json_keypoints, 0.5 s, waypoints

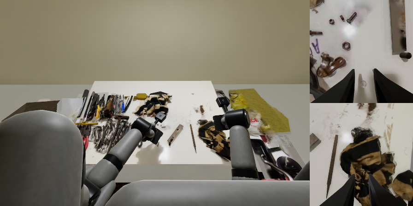R 511 -233 141, 53 8 -84, 14 -99 0, 18. L 497 60 50, 36 -29 -89, -61 -79 1, 26. Base. Camera 64 61 738, 70 1 -71, 1 -100 0
{"right": {"points": [446.5, -241.6, 242.3, 507.8, -213.5, 141.2, 513.2, -251.5, 141.2]}, "left": {"points": [453.1, 94.6, 156.5, 482.6, 42.0, 50.2, 510.7, 78.4, 49.9]}, "base": [0.0, 0.0, 0.000]}

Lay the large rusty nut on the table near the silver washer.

{"right": {"points": [446.5, -241.6, 242.3, 507.8, -213.0, 141.2, 513.3, -252.1, 141.2]}, "left": {"points": [452.9, 94.6, 156.3, 482.2, 41.5, 50.1, 510.9, 78.9, 49.8]}, "base": [22.7, -0.8, 0.000]}
